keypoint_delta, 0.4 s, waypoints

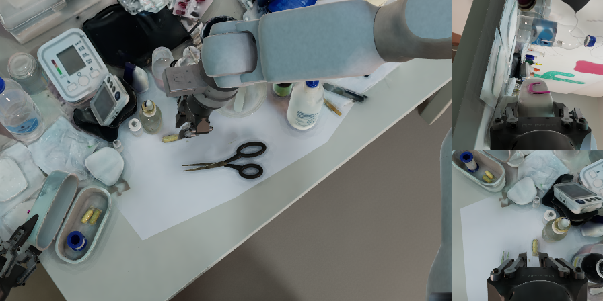R -86 1209 405, -34 94 -8, -24 0 97, 20. L -322 1190 230, 54 -3 84, -16 -98 6, 62. Camera 1262, 0 96 29, 100 0 0

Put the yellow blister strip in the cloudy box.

R502517505498501500501500509 L500500500507540497494459503
